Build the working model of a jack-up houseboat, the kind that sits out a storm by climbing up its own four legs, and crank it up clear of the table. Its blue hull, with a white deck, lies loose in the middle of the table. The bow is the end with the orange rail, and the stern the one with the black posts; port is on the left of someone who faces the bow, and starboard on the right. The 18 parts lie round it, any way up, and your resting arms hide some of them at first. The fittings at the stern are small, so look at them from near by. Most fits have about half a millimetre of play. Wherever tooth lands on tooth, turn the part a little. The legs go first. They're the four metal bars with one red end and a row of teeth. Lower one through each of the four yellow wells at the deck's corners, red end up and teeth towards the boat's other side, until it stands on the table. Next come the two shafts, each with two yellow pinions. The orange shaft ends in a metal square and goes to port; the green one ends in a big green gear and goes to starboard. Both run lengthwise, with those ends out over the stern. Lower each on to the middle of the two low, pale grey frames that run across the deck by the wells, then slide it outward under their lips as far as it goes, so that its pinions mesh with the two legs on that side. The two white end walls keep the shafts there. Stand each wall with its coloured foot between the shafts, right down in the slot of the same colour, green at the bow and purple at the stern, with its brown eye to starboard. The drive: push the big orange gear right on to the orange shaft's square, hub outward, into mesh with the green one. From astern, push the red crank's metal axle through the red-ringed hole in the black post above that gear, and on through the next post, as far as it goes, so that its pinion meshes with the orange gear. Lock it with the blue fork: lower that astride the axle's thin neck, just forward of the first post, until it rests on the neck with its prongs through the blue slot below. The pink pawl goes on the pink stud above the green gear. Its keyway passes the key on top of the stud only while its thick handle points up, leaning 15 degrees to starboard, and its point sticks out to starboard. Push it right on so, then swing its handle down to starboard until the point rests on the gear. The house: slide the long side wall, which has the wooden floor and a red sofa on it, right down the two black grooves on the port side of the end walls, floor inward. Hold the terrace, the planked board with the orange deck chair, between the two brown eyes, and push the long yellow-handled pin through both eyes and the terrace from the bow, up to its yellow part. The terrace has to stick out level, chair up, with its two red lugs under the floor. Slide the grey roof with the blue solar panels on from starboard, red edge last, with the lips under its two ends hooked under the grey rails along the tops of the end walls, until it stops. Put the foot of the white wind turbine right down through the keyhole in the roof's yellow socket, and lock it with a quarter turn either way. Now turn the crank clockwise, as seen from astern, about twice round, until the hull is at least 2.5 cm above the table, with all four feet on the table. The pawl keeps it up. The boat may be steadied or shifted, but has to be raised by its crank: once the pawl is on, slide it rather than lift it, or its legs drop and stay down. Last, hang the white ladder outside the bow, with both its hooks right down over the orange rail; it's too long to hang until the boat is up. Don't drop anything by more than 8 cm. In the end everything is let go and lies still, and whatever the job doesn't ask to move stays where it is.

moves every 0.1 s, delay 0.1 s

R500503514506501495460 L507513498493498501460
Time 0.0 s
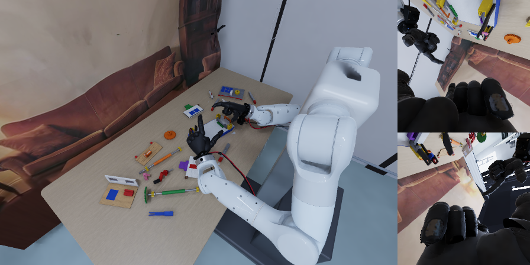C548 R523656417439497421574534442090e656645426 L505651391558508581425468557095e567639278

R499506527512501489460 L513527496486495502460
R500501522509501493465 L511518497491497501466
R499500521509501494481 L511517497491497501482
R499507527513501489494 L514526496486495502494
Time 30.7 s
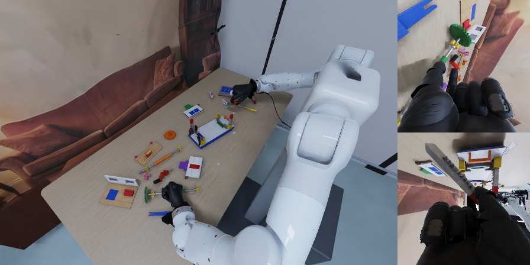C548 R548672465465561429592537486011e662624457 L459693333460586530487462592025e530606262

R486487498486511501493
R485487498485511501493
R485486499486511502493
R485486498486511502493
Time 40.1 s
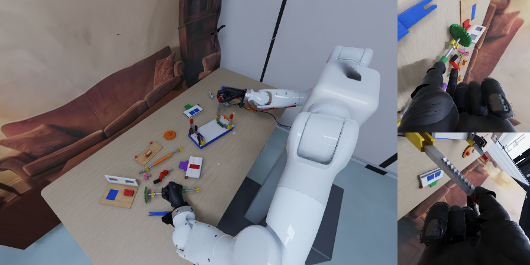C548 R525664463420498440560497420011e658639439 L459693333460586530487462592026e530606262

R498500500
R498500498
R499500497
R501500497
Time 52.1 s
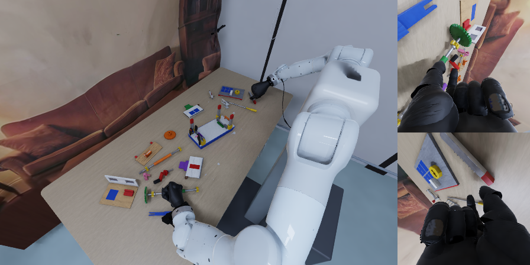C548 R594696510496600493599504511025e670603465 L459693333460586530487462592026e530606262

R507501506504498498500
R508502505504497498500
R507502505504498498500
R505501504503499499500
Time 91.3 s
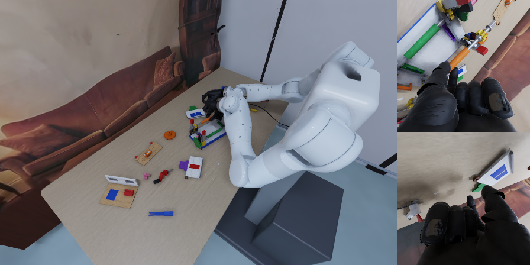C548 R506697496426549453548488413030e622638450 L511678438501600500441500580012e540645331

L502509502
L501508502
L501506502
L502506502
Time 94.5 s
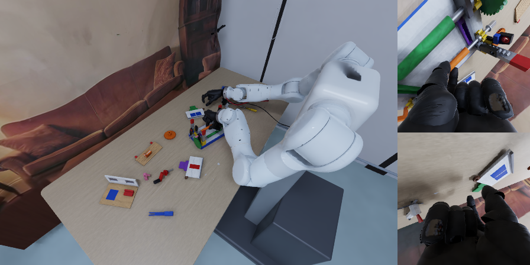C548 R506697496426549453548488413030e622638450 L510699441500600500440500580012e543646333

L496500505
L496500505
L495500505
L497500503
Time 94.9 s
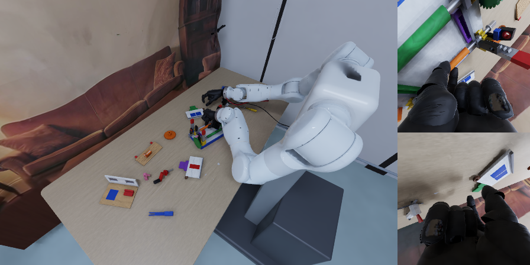C548 R506697496426549453548488413030e622638450 L509699443500600501440499580012e543645335

hold
hold
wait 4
L500500500500500500516
L500500500500500500516
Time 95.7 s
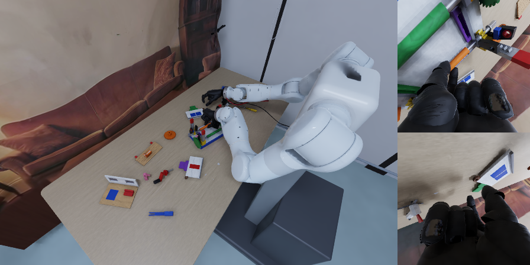C548 R506697496426549453548488413030e622638450 L508699444500600500440500580012e543645336

L500500500500500500511
hold
hold
hold
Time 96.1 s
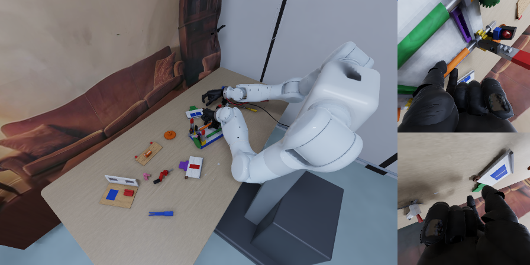C548 R506697496426549453548488413030e622638450 L508699444500600500440500580022e543645336

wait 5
R496507496
R493512493
R494510494
R495507497
R495507498
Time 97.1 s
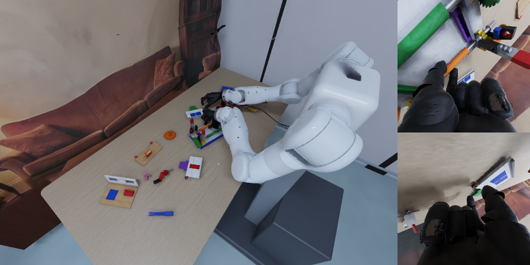C548 R504701494426548453547488413030e619638448 L508699444500600500440500580022e543645336

R494507496
R496505498
R496504498
R496504498
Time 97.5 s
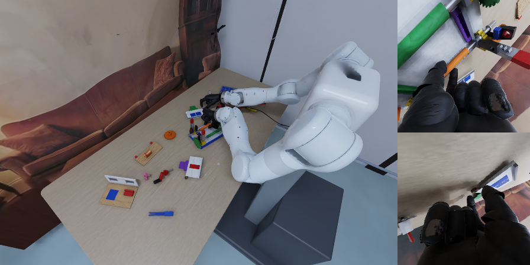C548 R503705492426548453547488413030e615638447 L508699444500600500440500580022e543645336

R496504497
R496504498
R498502499500500499488
R499500500500500499488
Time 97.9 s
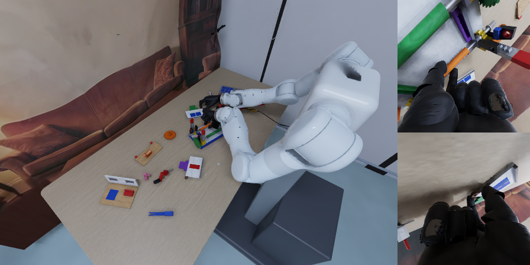C548 R502706491426548453547488413027e613638446 L508699444500600500440500580022e543645336

hold
hold
hold
hold
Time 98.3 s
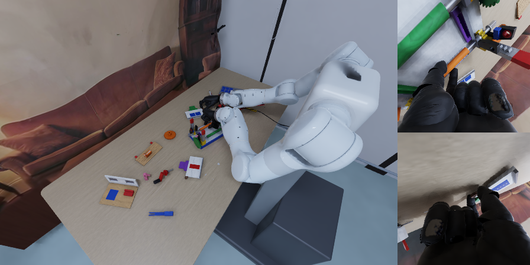C548 R501706491426549453547488413018e613638446 L508699444500600500440500580022e543645336

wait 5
R500500501500500500483
R500500501500500500483
R500500500500500500491
R500500500500500500491
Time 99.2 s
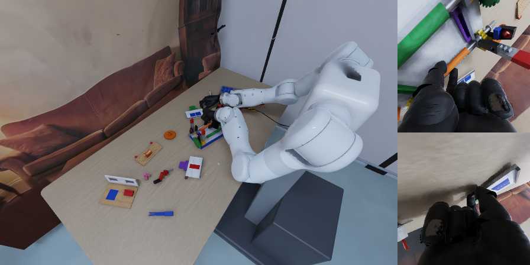C548 R501706492426549453547488413012e613638446 L508699444500600500440500580022e543645336

R500501500500500500491
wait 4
R500493499
R500485499
R500480500
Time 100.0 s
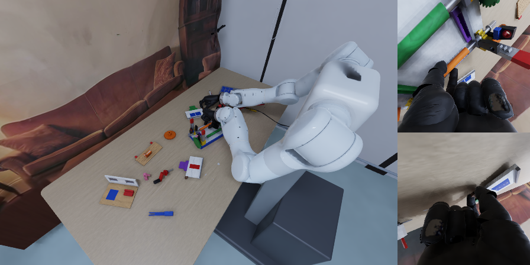C548 R501704491427550453547488413012e614638447 L508699444500600500440500580022e543645336

R500479501
R500487501
R500495501
hold
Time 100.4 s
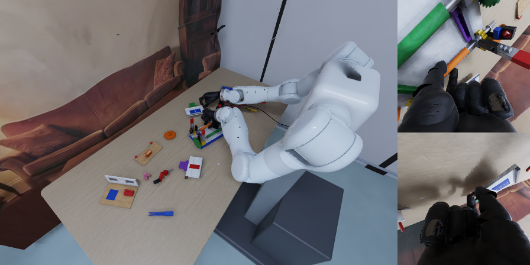C548 R501699491427549453548488413012e618638448 L508699444500600500440500580022e543645336

hold
L500486500
L500473500
L499467492506504504500
L499470483511508507500
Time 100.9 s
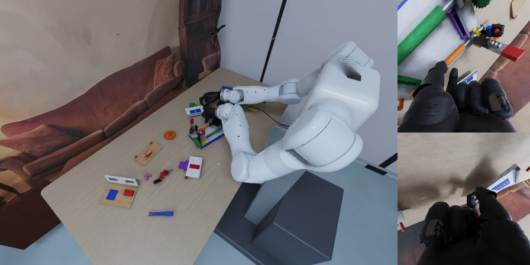C548 R501699491426549453547488413012e618638448 L509689443498600504442495582022e541645332

R496485497499500502491 L501483478509508506500
R493471493498500503491 L503487482508507505500
R491463492497500503491 L502487484509507506500
R494475494 L501494488505505504500
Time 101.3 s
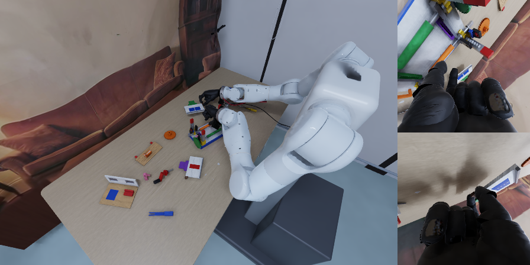C548 R500692490425547452547487413012e620638448 L509683437491598517452481585022e539646319

R495476494499500502491 L502495488504505503500
R495472492497500502491 L502489487507506504500
R492464490497500504491 L501489482508506505500
R494475494499500503491 L500493488505504503500
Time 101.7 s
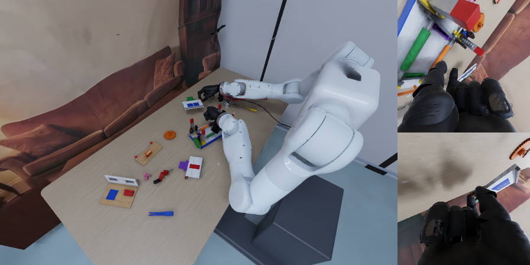C548 R497680487424543451547485413012e623639449 L509679432487595527461470587022e537644308

R497478490498500503491 L500494488505504504500
R498474485496500503491 L500489486508506505500
R496467481496500504491 L499490482508507505500
R498479488498500503491 L499493488504504503500
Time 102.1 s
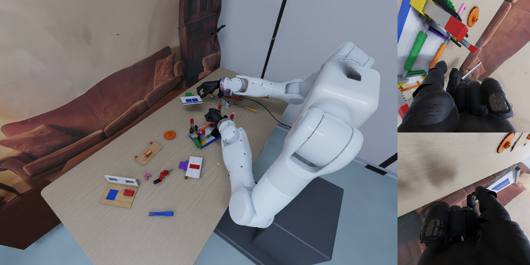C548 R496668481422536449548483414012e625639448 L510674426483590540472457586022e536641297

R500482485497500503491 L499494488504504503500
R502479479495500503491 L501489486508506505500
R501472474495500505491 L498490482508506506500
R501482483497500503491 L500495489504504503500
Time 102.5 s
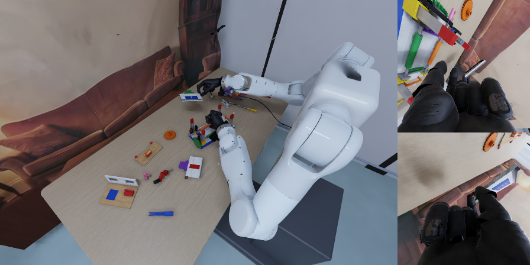C548 R496661475420531448548480415012e627640447 L510670421481586548480449584022e535637289

R503486480497500503491 L499494489504504503500
R505485473495500504491 L500488486508506505500
R505482466494500506491 L498489482508506506500
R503488479497500504491 L499495488504503503500
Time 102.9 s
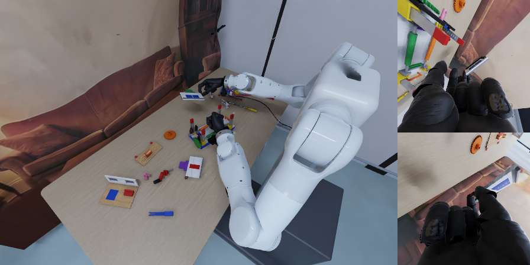C548 R498654464419522447549477416012e632643443 L510665416480578559492439578022e533632282

R506492477497500504491 L499495489504504503500
R510494471495500504491 L500489486507506505500
R511494463494500505491 L497490482508506506500
R507496477496500503491 L498495489505504503500
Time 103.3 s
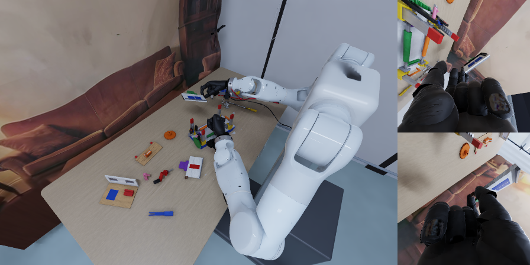C548 R501651455418516446550476417012e636645438 L511661412481572567501432573022e533629278

R508501477496500503491 L498496489504503503500
R512503472496500504491 L499490486507506505500
R514506464495500504491 L498491482507506506500
R509504476497500502491 L497495488504503504500
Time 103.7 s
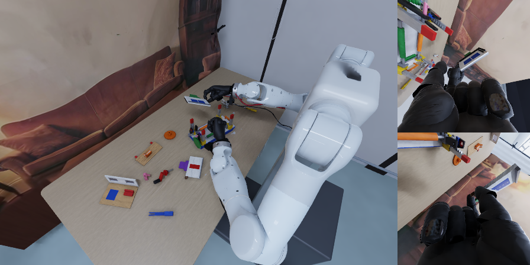C548 R506652445417509445551474418012e641647431 L511657407482564575511426566022e532625275

R510508478497500502491 L498495489504504503500
R513512476497500503491 L499490486507506504500
R516519469496499502491 L497490483508506506500
R510512480497500502491 L498495489505504504500
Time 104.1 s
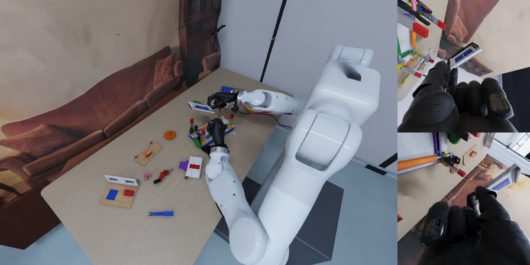C548 R511656435416503445552472419012e648648425 L511653401485555582521421557022e531623272

R509510483 L497496491503503503500
R510510483498500502491 L499493490505504503500
R510513480497500502491 L498493489505503504500
R508511485 L498496491504503503500
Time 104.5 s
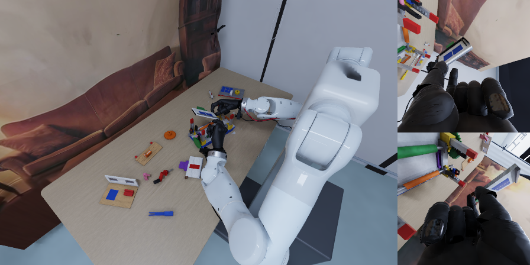C548 R515661428416499445553471420012e653647419 L512650397488547587529418549022e531622272

R507509487 L498497493503502502500
R505506490499500501491 L497497495502501502500
R503504492 L498497496
R501502496 L498500501501501502500
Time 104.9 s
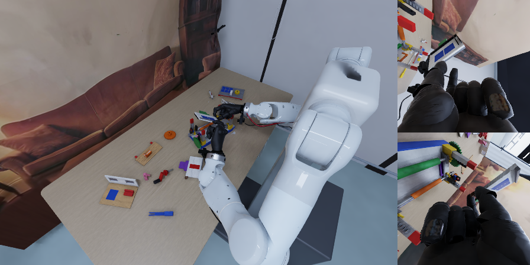C548 R518663424416498445553470420012e656647417 L511649395489544589532417545022e531622272

L498501505502502502500
L498501507503502502500
L498502507503502502500
L498502506502502501500
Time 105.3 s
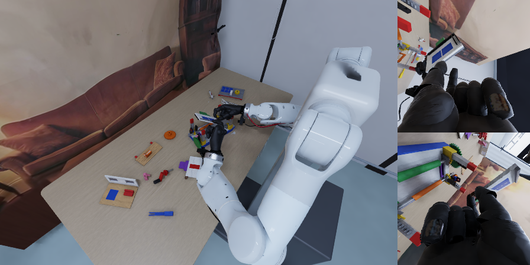C548 R518664423416497445553470420012e656647416 L511649397491540591536416541022e530624274

L498502503
hold
hold
hold
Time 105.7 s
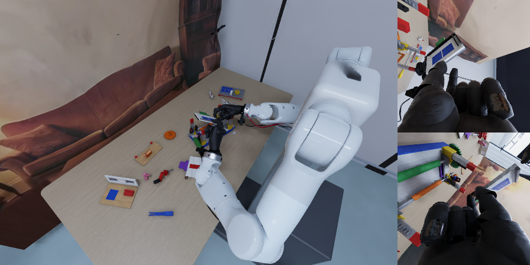C548 R518664423416497445553470420012e656647416 L511649398492540591536416540022e530626276

hold
L500504508
L500507515501500500500
L499508517
L498507514
L499504508
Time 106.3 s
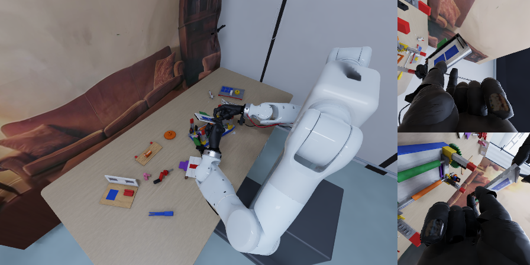C548 R518664423416497445553470420012e656647416 L510652404492539592536415539022e531630281

L499503506
L499504507
L499503508
L499503507
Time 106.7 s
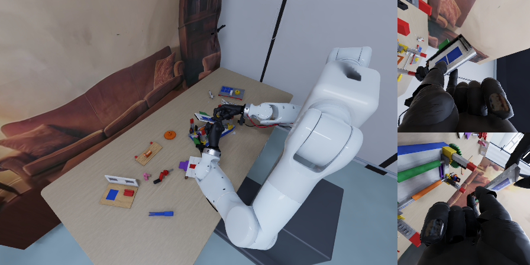C548 R518664423416497445553470420012e656647416 L510653407492539592536415539022e531632284

L499503507
L499504507
L499503505
L499501502500500500486
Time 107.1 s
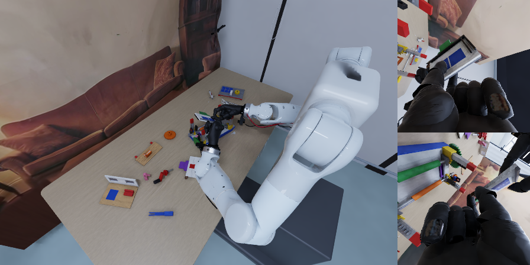C548 R518664423416497445553470420012e656647416 L510654409492539592536415539022e531633286

L499500501500500500486
L500500500500500500495
L500500500
hold
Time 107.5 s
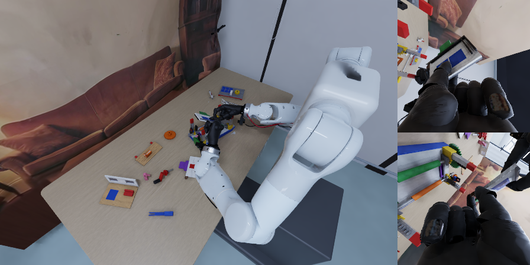C548 R518664423416497445553470420012e656647416 L510654410492539592536415539009e531634287

hold
L500501500500500500491
L500501500500500500491
hold
hold
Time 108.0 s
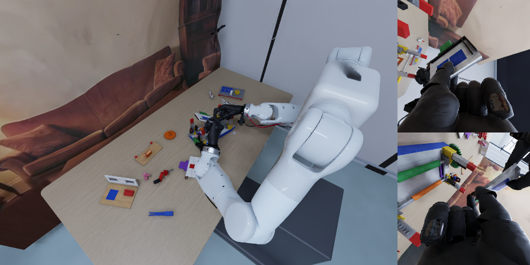C548 R518664423416497445553470420012e656647416 L510655410492539592536415539003e531634287

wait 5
R500500500500500500519
R500500500500500500519
R500500500500500500512
hold
hold
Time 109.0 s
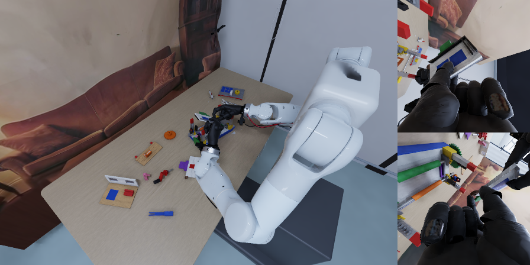C548 R518664423416497445553470420025e657646416 L510655410492539592536415539003e531634287

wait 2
R507496503
R513493506
R515494507
R509497504
R507498503
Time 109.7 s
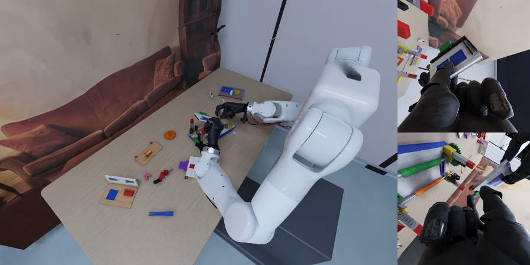C548 R522661425416497446553471420025e660645417 L510655410492539592536415539003e531634287

R508498504
R509498504
R508498503
R507498503
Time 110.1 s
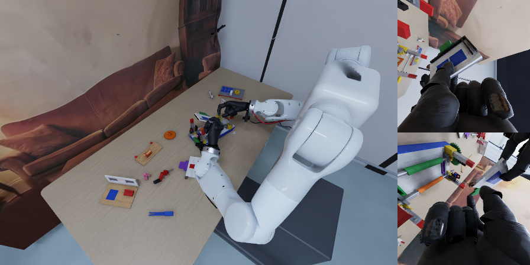C548 R525659426416497446553471420025e663644418 L510655410492539592536415539003e531634287

R507498503
R506498503
R504499501
R502501501
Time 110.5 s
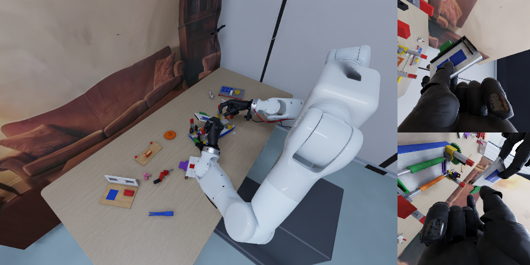C548 R527658427416497446553471420025e665642418 L510655410492539592536415539003e531634287

R501502501
R501502501
R501502500
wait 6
R510500512 L502501504496502500500
R520500523 L504502508491505500500
R524499529 L505500509490506501500
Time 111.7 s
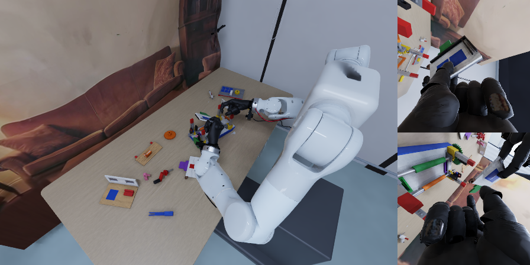C548 R531659432416497445553470421025e668640420 L511655411495545589537418543003e529633287

R516499518 L503499506494503501500
R516499519 L504500506494503501500
R521499523 L505503507491505501500
R525500529 L504501509490505501500
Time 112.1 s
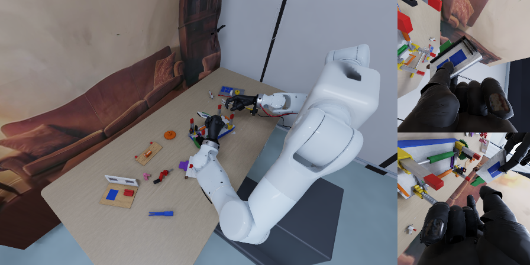C548 R537659439416496445553470421025e674636423 L513656414499553585540423549003e526630287

R516500518 L502501506493503501500
R516500519 L503500506494504501500
R521500523 L504503508491505501500
R525501529 L504501510490505501500
